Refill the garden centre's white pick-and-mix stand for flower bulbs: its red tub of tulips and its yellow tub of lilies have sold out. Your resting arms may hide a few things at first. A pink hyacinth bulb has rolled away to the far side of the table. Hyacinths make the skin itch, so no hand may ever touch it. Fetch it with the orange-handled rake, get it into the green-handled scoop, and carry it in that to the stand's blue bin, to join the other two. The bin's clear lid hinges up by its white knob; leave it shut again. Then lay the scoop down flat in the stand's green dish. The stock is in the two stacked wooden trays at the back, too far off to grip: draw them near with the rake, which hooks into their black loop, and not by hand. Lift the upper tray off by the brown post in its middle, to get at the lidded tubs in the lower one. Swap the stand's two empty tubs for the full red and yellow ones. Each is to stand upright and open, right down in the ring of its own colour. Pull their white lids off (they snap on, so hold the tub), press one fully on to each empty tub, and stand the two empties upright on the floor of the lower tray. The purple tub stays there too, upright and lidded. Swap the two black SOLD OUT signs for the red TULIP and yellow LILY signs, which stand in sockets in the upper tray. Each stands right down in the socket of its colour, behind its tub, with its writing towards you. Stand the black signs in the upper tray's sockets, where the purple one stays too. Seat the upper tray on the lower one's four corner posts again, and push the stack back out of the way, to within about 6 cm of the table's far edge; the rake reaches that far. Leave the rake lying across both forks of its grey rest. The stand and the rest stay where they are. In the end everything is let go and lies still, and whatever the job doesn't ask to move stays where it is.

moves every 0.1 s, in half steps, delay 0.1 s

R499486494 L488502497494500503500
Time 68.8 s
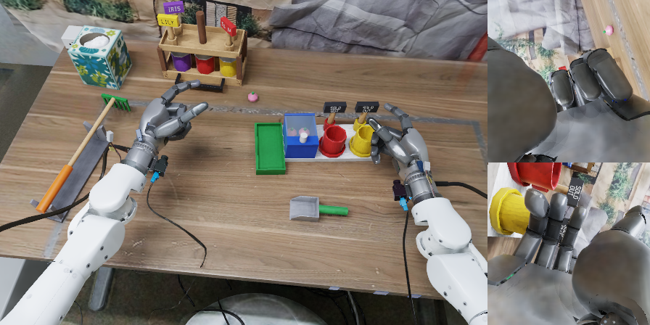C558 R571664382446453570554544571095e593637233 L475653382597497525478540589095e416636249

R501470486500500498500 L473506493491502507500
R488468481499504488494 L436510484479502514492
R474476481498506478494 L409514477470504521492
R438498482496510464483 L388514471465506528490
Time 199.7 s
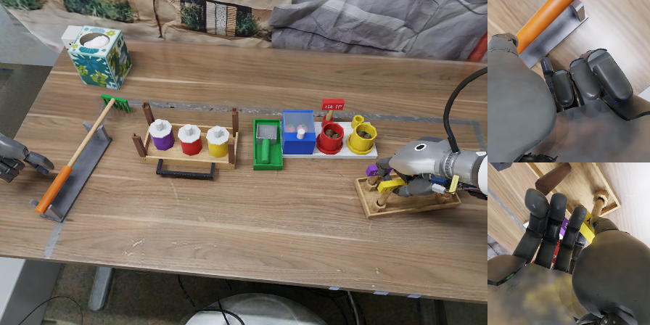C558 R575673343461591488471500596011e629560250 L385682357568565465437576518039e394574282

R498400504
R495390531502504502491e500456482
R493396551504506502491e491452507
R496430579504508498491
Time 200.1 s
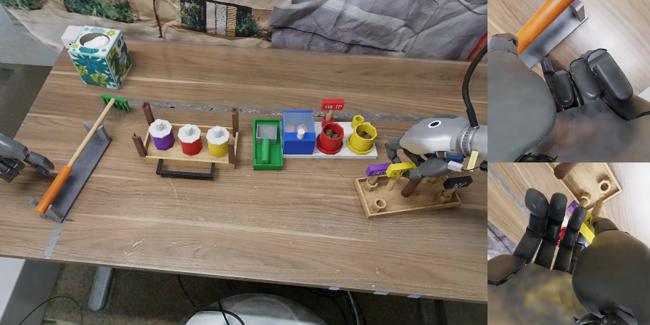C558 R574654346459591488473501596011e628554248 L385682357568565465437576518039e394574282

R496458601502512498491
R494486619502514498491
R493504625502516498491
R493516625500516498491
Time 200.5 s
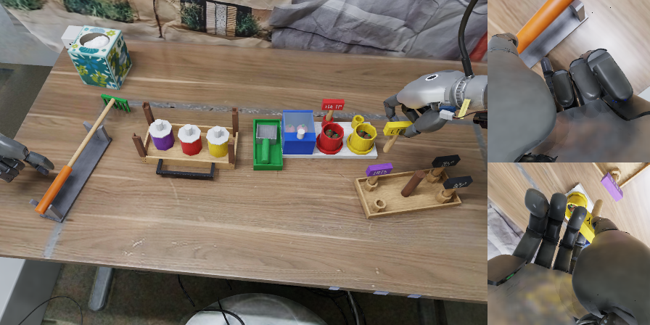C558 R574649365459591493482500598011e622549260 L385682357568565465437576518039e394574282

R489518626500516500491
R488524622500516500491e432554583
R488530616500516500491e426566578
R487554592500514500491
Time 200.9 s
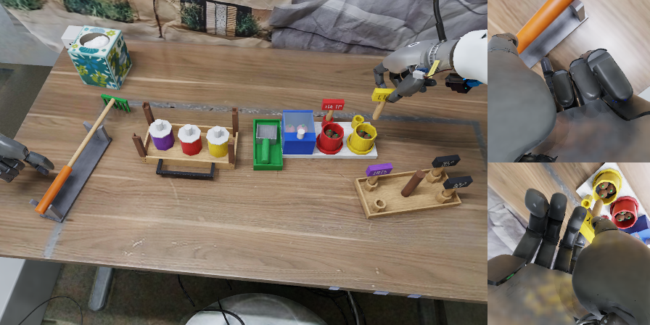C558 R573652389459591498494500600011e609556277 L385682357568565465437576518039e394574282

R489572573500510500491
R494576539
R498566518
R499544506
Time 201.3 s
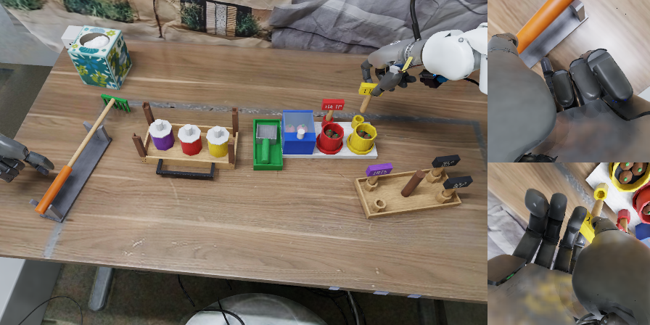C558 R572665402459591500500500600011e597569286 L385682357568565465437576518039e394574282

R498526502
R498512500
R498504502
R498500500
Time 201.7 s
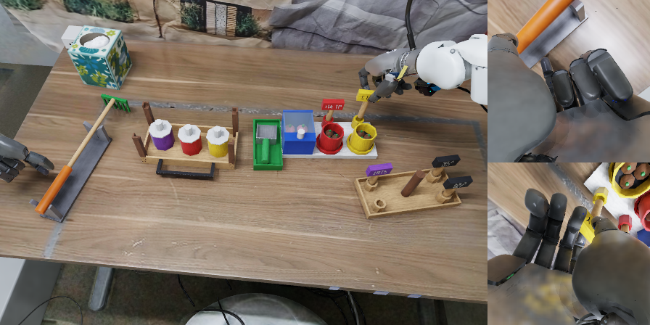C558 R572668402459591500500500600011e595572287 L385682357568565465437576518039e394574282

hold
hold
hold
hold
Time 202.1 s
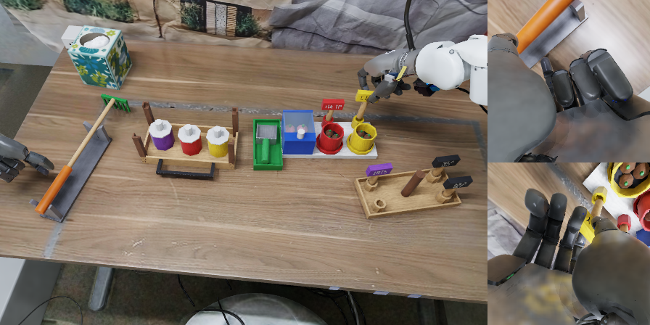C558 R571668402459591500500500600011e594573288 L385682357568565465437576518039e394574282

R500502500502488500491
R500506500502476500491
R504508500500484500491
R506508499
R500510498
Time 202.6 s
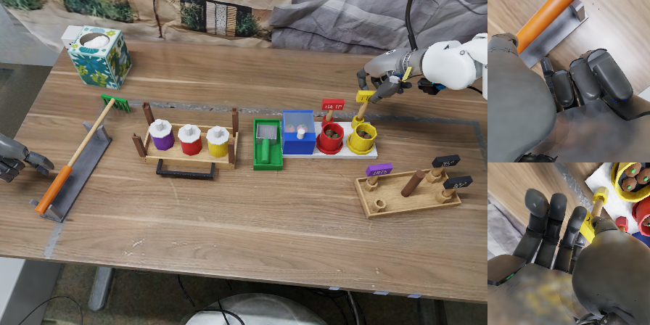C558 R572669402459591497490499599011e592576288 L385682357568565465437576518039e394574282

R496514498
R496518498
R496518498
R496518498
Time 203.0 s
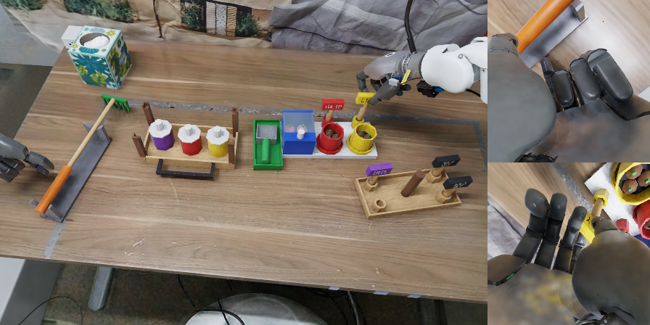C558 R572671402459591497490499599011e591578288 L385682357568565465437576518039e394574282

R496518498
R496518498
R498520498
R498520500
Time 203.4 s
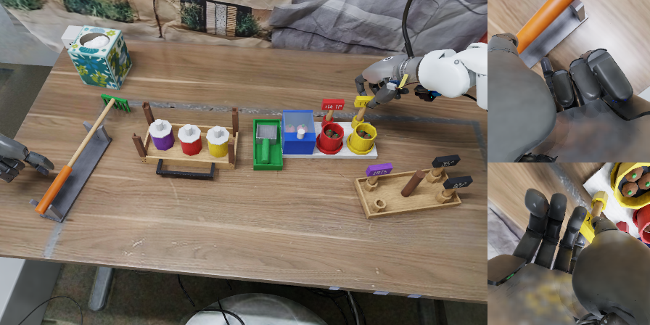C558 R572674402459591497490499599011e590580288 L385682357568565465437576518039e394574282

R498518498
R496510498
R496504498
hold
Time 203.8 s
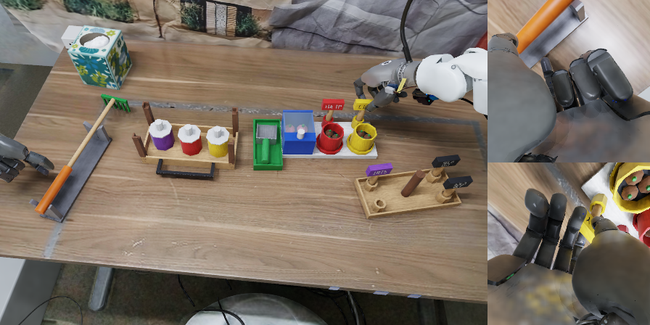C558 R572676402459591496490499599011e588582289 L385682357568565465437576518039e394574282

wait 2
R498502500500500500521
R500502500500500500521
R500500498500500500516
R500500498
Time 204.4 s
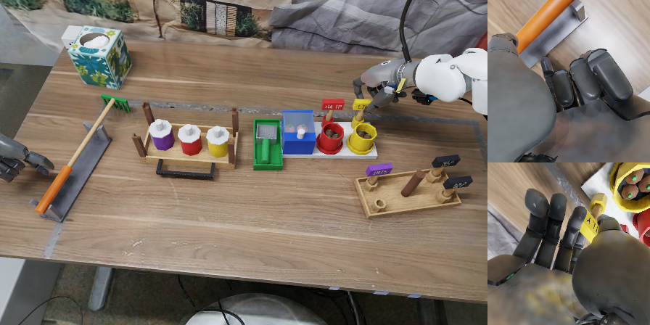C558 R571676402459591496489499599027e588582289 L385682357568565465437576518039e394574282

hold
R504500502
hold
R496486498
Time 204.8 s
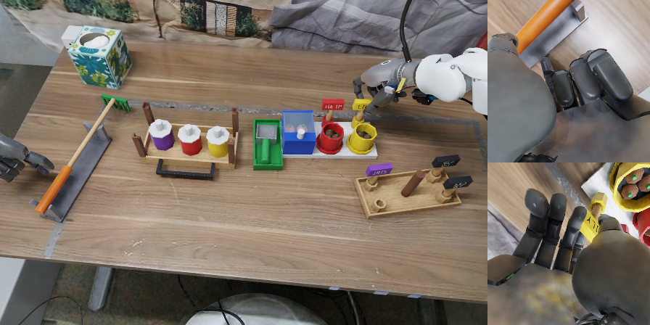C558 R572676402459591497490499599028e589581289 L385682357568565465437576518039e394574282

R492470497
R494452499
R498448500
R508460479502500502500
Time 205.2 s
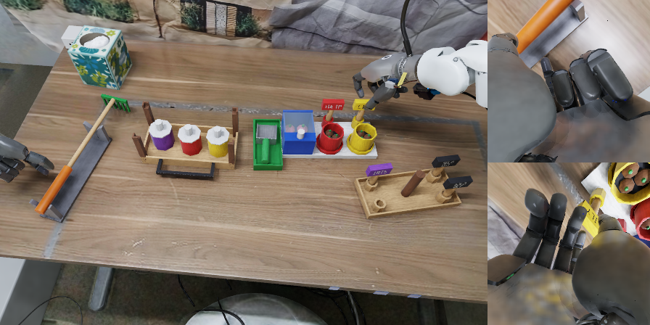C558 R570669401459591496489499599028e595575287 L385682357568565465437576518039e394574282

R520474458504498504500
R533488432506496503500
R538492418509496505500
R542496399509496507507
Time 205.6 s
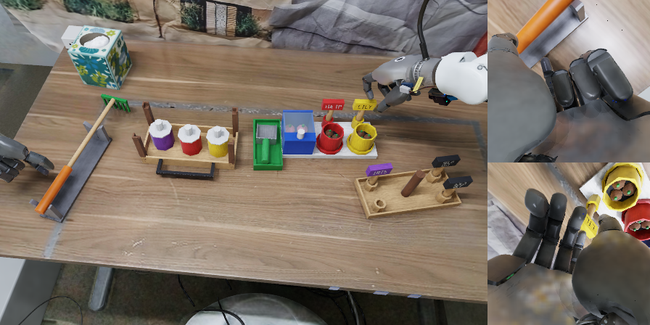C558 R575666391457590500487494599028e608567278 L385682357568565465437576518039e394574282

R549498386509496507507
R554500378509496509506e592496380
R554500376511496511500e583510369
R550502382511498511506
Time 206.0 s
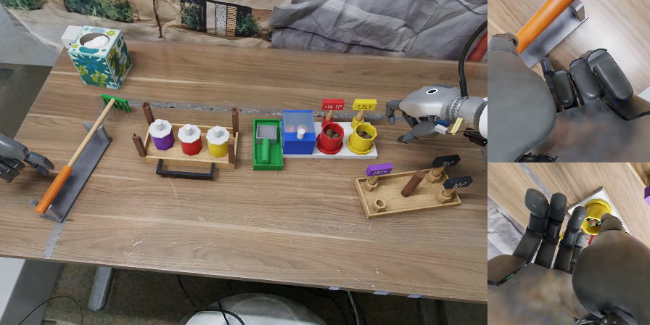C558 R585666368453588505483485597036e624565259 L385682357568565465437576518039e394574282

R545508389509498509505
R534514418507498507500
R524520443505500506500
R511518471
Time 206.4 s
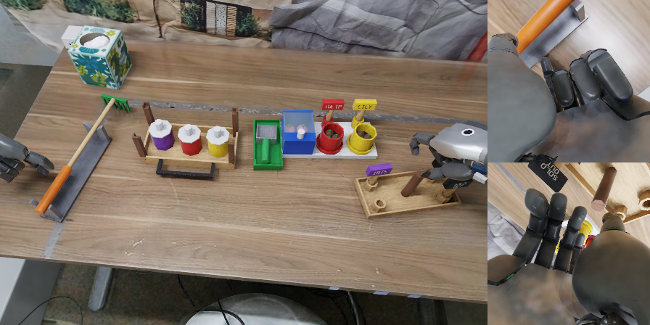C558 R592669352449586509482479596039e632567241 L385682357568565465437576518039e394574282

R505518485
R500510496e497492512
R502506498e497490512
hold
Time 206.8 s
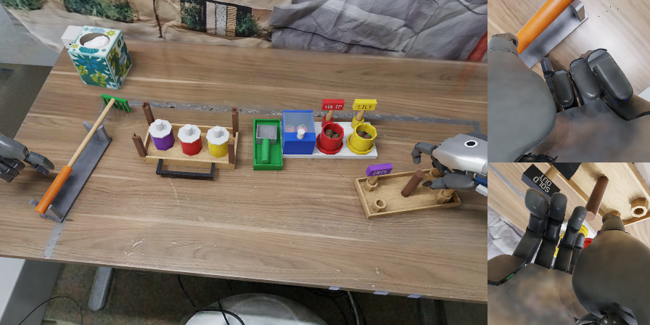C558 R592671349448585509482479596039e632568240 L385682357568565465437576518039e394574282

R504498502
R502498504
hold
hold
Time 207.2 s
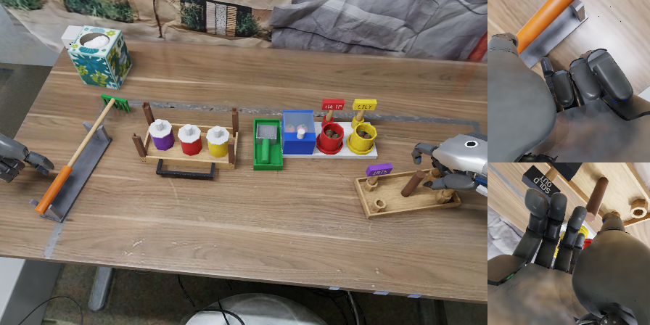C558 R593671350449585509482479596039e632567241 L385682357568565465437576518039e394574282

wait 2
R500514504 L512510497
R501528506 L521520494
R503544506 L531528487
R503550506 L533530485
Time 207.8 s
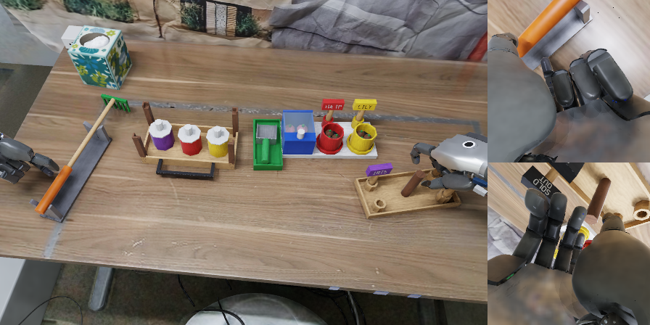C558 R593674351448585510482478596039e631568243 L387684356568565466437575519039e394574282

R502540504 L525522487
R500528500e489500529 L517514492
R500514500500500500460e494496519 L506508497498500500460
R502508498500498498460 L502504498498500500460
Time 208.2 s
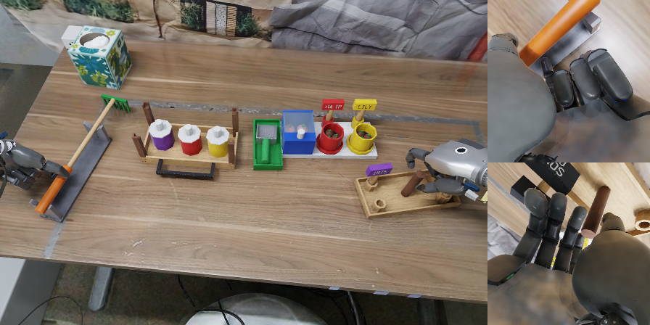C558 R593680352448585510483478596029e629569249 L392688355568565465438576519028e393575281

R502504498500500500483 L500502498500500502485
R502502498500500500483 L500502496500500500485
R502502498500500500483 L500502498500500500485
R502488498 L500486498
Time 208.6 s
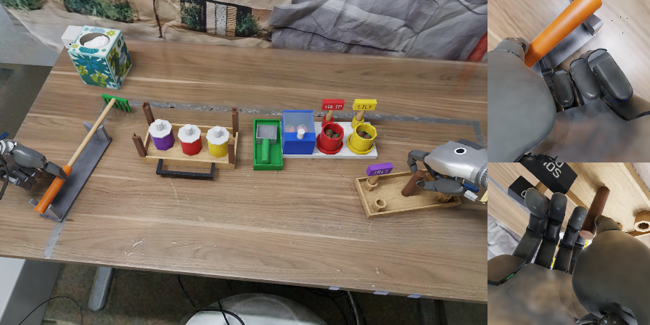C558 R593680352448585510482478596019e629569249 L392688355568565465437576518017e393574281

R502474498 L500472498
R498454500 L502448502496500500490
R495440507 L505434508490500501490
R487414509 L510406517480498504490
